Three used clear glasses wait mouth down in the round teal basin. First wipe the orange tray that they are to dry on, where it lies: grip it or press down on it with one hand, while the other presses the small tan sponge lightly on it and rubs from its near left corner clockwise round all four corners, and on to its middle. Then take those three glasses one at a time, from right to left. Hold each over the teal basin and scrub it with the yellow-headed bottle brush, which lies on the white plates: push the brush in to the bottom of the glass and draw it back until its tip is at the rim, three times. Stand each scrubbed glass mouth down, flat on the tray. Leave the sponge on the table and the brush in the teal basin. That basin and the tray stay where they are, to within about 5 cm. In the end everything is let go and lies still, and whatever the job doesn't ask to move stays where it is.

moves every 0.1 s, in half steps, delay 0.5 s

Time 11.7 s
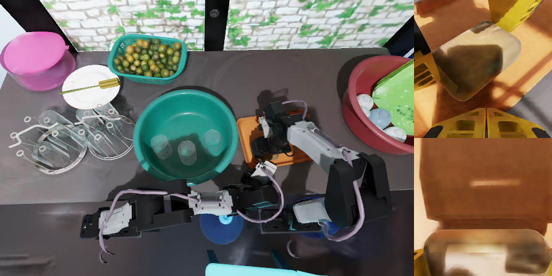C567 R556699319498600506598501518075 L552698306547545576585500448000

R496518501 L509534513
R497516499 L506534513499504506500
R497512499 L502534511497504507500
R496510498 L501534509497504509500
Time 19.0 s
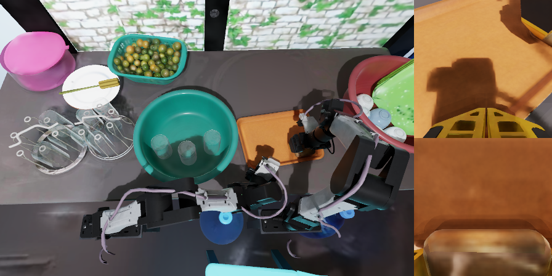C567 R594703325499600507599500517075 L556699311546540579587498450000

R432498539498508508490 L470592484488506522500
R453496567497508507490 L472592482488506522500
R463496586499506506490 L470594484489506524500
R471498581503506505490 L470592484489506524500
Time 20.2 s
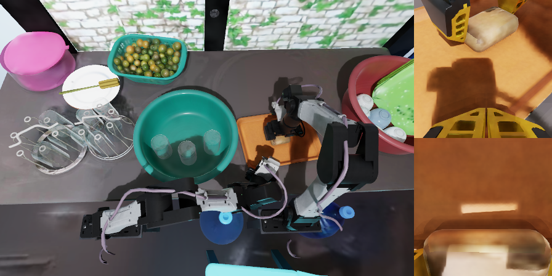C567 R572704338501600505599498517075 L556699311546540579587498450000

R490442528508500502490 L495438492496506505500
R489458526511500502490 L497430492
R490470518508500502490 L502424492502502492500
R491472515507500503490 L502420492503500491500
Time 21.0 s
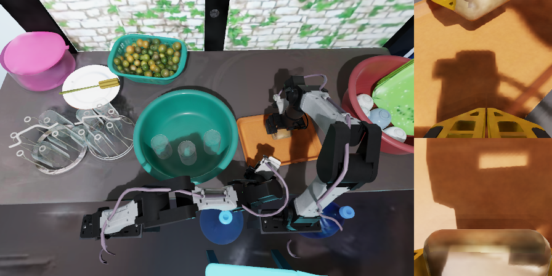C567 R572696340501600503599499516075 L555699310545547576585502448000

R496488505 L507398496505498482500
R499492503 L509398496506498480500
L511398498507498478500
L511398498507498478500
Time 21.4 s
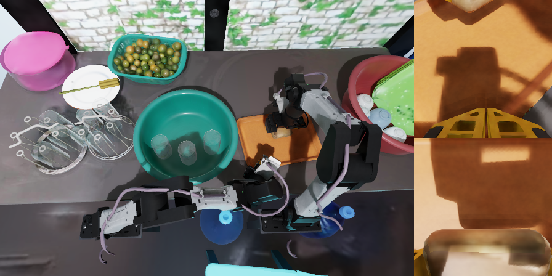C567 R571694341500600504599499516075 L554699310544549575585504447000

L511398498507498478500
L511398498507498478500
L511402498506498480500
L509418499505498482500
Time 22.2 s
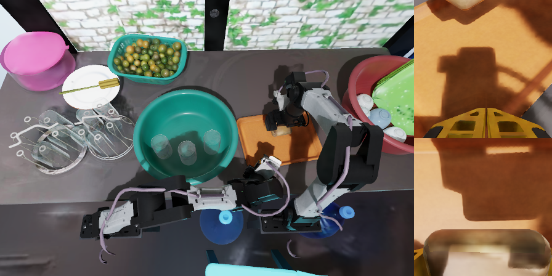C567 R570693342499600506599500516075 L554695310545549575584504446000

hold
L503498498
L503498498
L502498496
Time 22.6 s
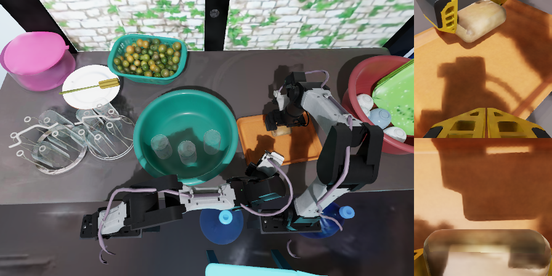C567 R570693342499600506599500516075 L555686310547544576585500447000

L503498498
L503498498
L503498498
L503498498
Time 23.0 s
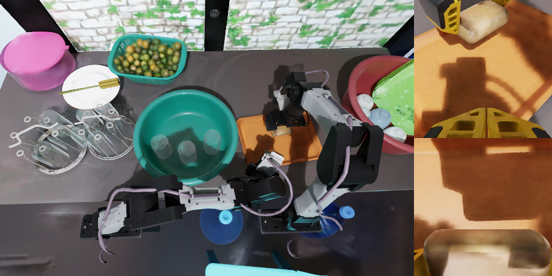C567 R570693342499600506599500516075 L554686310546544577585500448000

hold
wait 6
R517500489 L496478498501494497500
R534500478 L492456495498486494500
R553504461 L487426494498478487500
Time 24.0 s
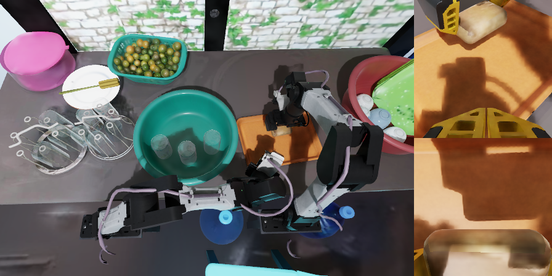C567 R570693342499600506599500516075 L555686310547544577585500448000

R567514445496496501490 L485398495499472479500
R570520438493494500490 L483382499500468474500
R546520453494492502490 L488406503501474476500
R545520456496490501490 L475422509501472476500
R552520452496490501490 L460436512499470479500
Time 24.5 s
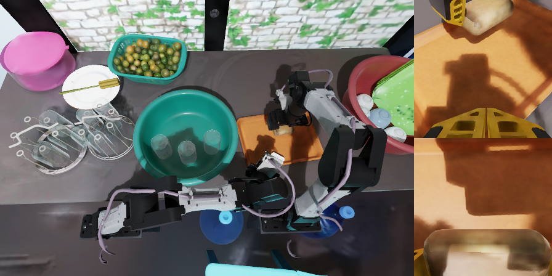C567 R573691342499600509599499515075 L554685309543546577587502451000

R566520443496492501490 L452434514499468479500
R569518441497492502490 L442428521500466474500
R567520442497490502490 L432432527500464471500
R566522443495490503490 L424442533499464472500
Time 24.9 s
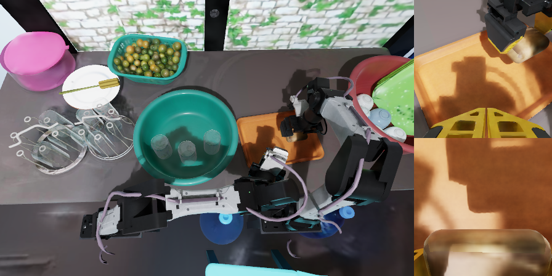C567 R584690335500600508599499515075 L552670308537544582592494462000

R561522444495488503490 L415460538499464477500
R558522443495488503490 L408476546499462479500
R557520444496488505490 L400490551499462484500
R537520457496488505490 L424502540500470488500
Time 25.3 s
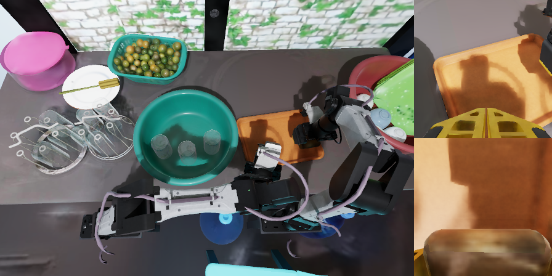C567 R595690327500600508599499514075 L544662309527544586596489475000

R534520457496488505490 L424502537498472489500
R541520452496490505490 L416502536498472489500
R552522445496492505490 L403498542497468488500
R537522457496492505490 L421496537499474491500
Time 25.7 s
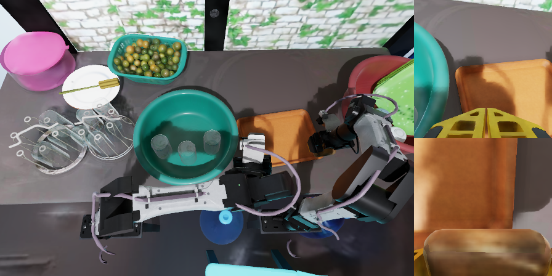C567 R608690320501600508599498515075 L533654312518542589597477491000

R534522461495490508490 L423496536501474490500
R543524460495490508490 L417502535499472491500
R554524455495492508490 L408504538497470492500
R543524467497490507490 L424504533499474491500
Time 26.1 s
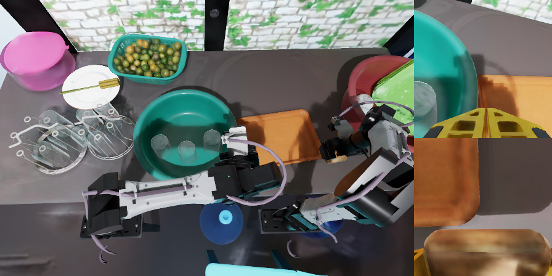C567 R617690314501600508599498516075 L522652317509543590596471504000

R523538480497490507490 L432504527500476493500
R508550490497490507490 L439508523498480497500
R502558492495494508490 L441512524499480498500
R494560487495496510490 L446512523499482498500
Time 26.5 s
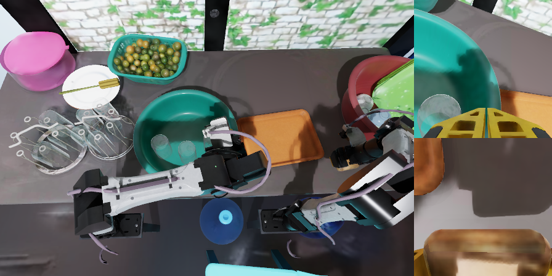C567 R626691307501600508599497517075 L510649321501544590592465517000

R486560483494498513490 L454512518498486501500
R485556481493498512490 L458514516498488501500
R485554484493498512490 L461514513498490504500
R485552484493500512490 L463516512498490504500
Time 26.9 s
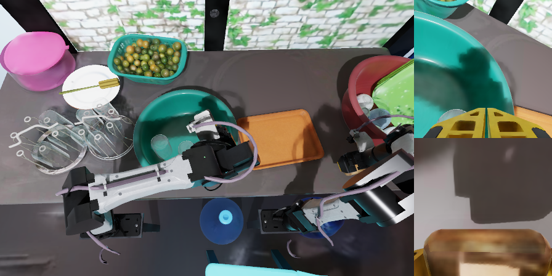C567 R632692305503600509598496520075 L502647325494545589587459526000

R485554481493500512490 L463516512498490504500
R485552481493500512490 L464516514498490504500
R484548482493500512490 L469518511496492505500
R482542483493498512490 L474518507497494507500
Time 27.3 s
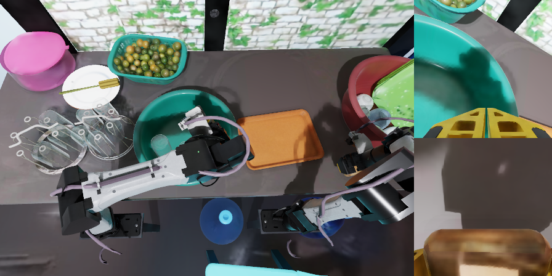C567 R633696305503600509598495521075 L497646327491546589584456531000

R482540483493500512490 L480520506497496507500
R482538483493500512490 L480520506497496507500
R482538483495500510490 L480520506497496507500
R482538483495500510490 L480520506497496507500
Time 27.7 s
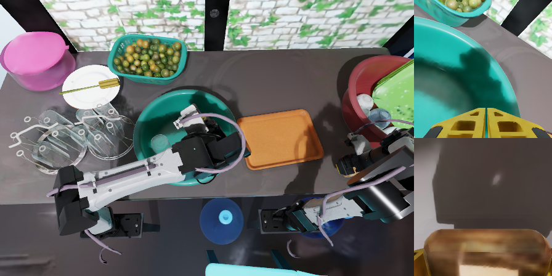C567 R634699304503600509598496521075 L494645328488546588582455534000

R484530486495500510490 L484516505498496504500
R492516495499500506490 L492508503
R497506499 L497504502
hold
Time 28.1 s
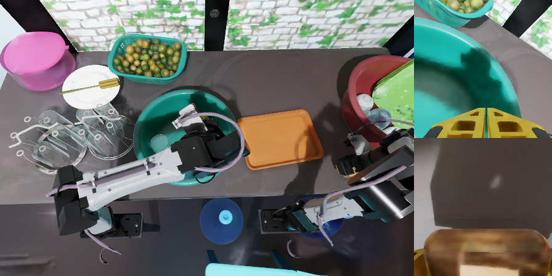C567 R633699304502600509598496521075 L493645328488546588582455535000

hold
hold
hold
hold
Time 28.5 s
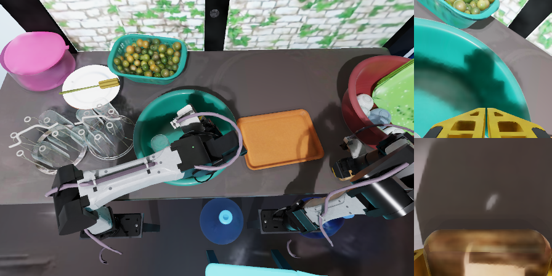C567 R631703302498600506598501521074 L491647329485547587582457537000

R497500499500500500521 L480500506499494498538
R498500501500500500521 L461496513498488494538
R500498500500500500517 L438492521498482489521
L427486524497478485500
L420484523497476485500
R503482501 L423488524496474483500
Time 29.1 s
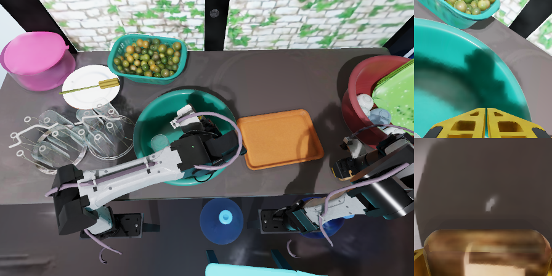C567 R631704302498600507598501521076 L491647329485547587582457537008

R503466501 L423492524495474484500
R506452501 L425494525495474484500
R515454509503500493500 L455496515497484488500
R507434515506494491488 L455496515498484487500
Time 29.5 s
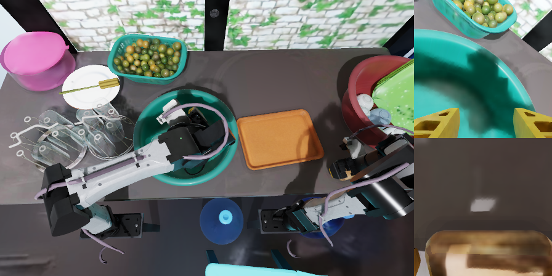C567 R631704302497600507598501521093 L480646333477548584576455547038

R488418515506490491488 L444496517497482488500
R479402519508486490494 L424494523496476486500
R491422523508488487500 L449494514497484488500
R479434526508486490500 L454494513497486488500
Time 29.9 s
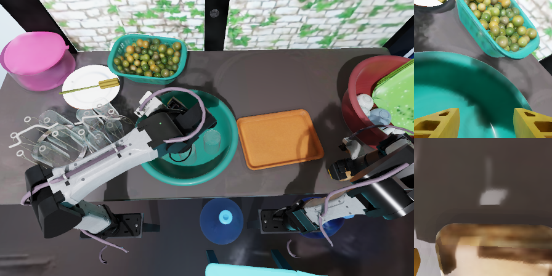C567 R629702301494600504598505521093 L466644338468552579564451559038

R458438523506482494500 L449496517495484489500
R443430525506476494500 L433492525494478487500
R464438526508482490500 L454490518497484488500
R464440526509484492500 L459482522502486484500
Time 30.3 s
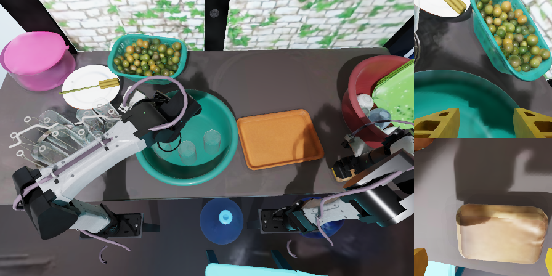C567 R626693301494600504597505524082 L455643341461555574554448566038

R453438523506482494500 L453478523501484483500
R440430525506480494500 L436474530501478483500
R461440525509486492500 L458474523503486486500
R459444522509488492500 L461480525503486486500
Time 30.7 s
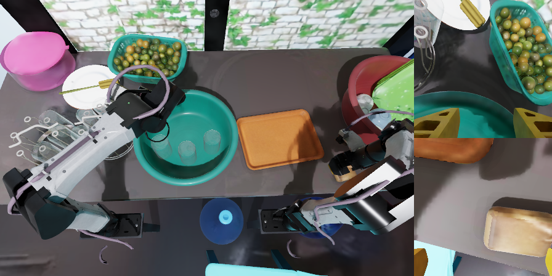C567 R618685303493600504594505533082 L444644344455559567543449574038

R447446520507486496500 L454482528500484486500
R431440523507482496500 L438480533499478484500
R455448522508488495500 L459490529498486487500
R452454522508488495500 L462500534497486488500
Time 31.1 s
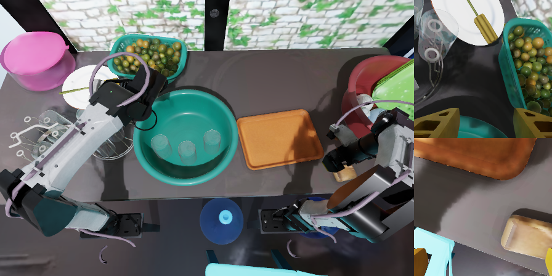C567 R609678305493600503589505544082 L433642347451562561531447579038

R439458520507486496500 L456502536494484487500
R423454521507482496500 L441500541496480486500
R447460518508490495500 L460500533497486488500
R447466518509492496500 L460500533497486488500
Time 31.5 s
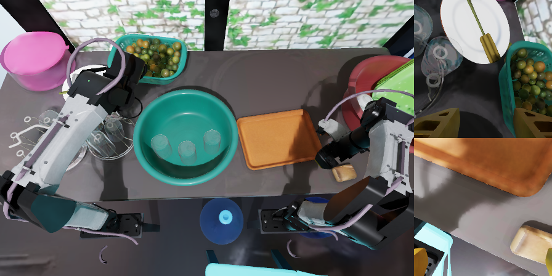C567 R600672307493600503584505554082 L422638349448565556518445581038

R435470518508490497500 L455500537496484486500
R419470519508486497500 L439500542496480486500
R443472515508492497500 L459504536497486488500
R442474514508492497500 L459504536498486487500
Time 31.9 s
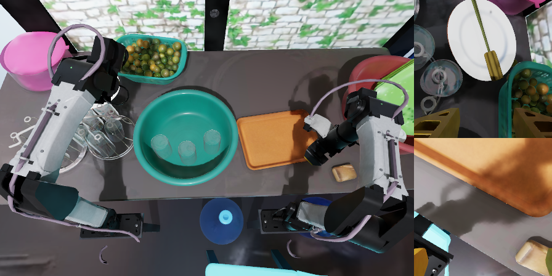C567 R589669310493600502577504563082 L412638352446569548505445584038

R434476516508490497500 L453500538498484487500
R419478519506486498500 L436500544497478485500
R444480517506494498500 L456506538498484489500
R444486517503494498500 L482512531502494492500
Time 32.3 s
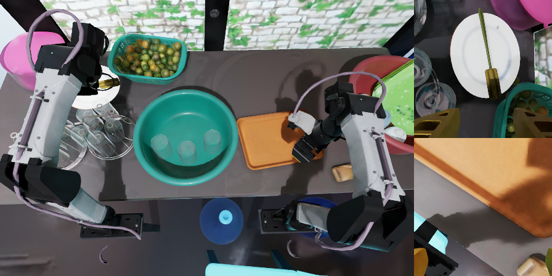C567 R578667312493600502570504571082 L401636355445573540492447585038

R434488519503490498500 L504512521
R418488525503484498500 L509508518
R442486521506492498500 L506508517
R441486524506492498500 L506506517
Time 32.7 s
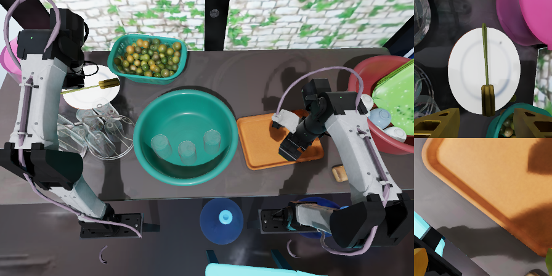C567 R567666314492600503563503578082 L391634359445577533480450584038

R431486526509488499500 L505506516
R416488528508484497500 L505506516
R440488522506490498500 L505508511
R440490525506490498500 L503506508
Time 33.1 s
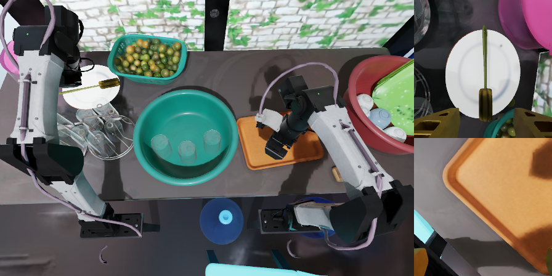C567 R555666315492600500555504583082 L389635360446578531477450584038

R432490527509488499500 L502502503
R415494527509484499500
R438494521507490500500
R439496523507488500500
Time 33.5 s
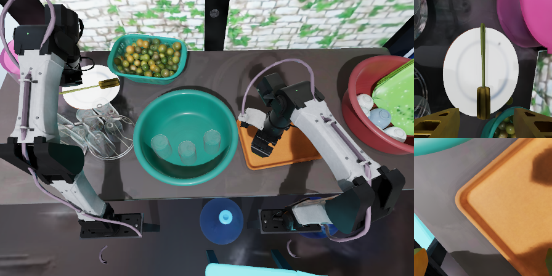C567 R544666318492600500547504588082 L390636361446578532477450583038

R429498527509486499500
R416502526507482500500
R435502521506488498500
R447500520507490500500
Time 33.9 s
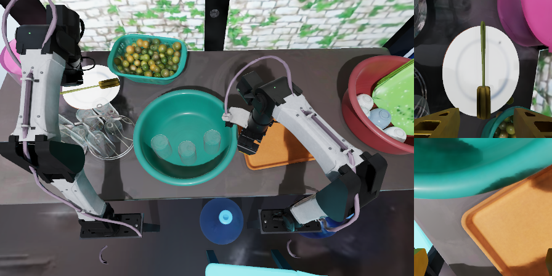C567 R533667320492600499539504592082 L390636362447578532477450584038

R451496520508490502500
R451496520508490502500
R456498517507492500500
R462496515507492500500
